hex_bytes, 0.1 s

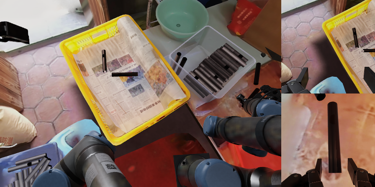R 549 735 254, 38 85 37, 69 0 -72, 44. L -321 334 281, -5 87 48, 100 2 6, 88. Camera 760, 3 92 38, 100 -3 0

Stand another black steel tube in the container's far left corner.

8037FC8038008008008A6800800800800800800000
